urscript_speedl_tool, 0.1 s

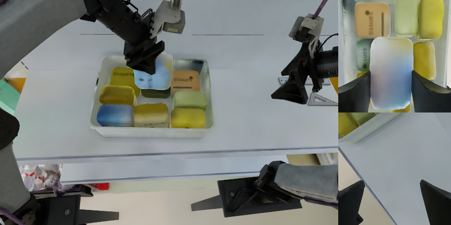R 307 395 303, -60 71 37, 53 0 85, 85. L -21 393 355, 66 75 3, 1 3 -100, 53. Camera 618, 5 88 47, 100 -5 0

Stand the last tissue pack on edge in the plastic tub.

speedl(in_tool([0.000, 0.000, 0.000, 0.00, 0.00, 0.00]), a=5) # right
rq_move(3) # right
speedl(in_tool([-0.018, 0.015, 0.032, 0.00, 0.00, 0.00]), a=5) # left
rq_move(137) # left
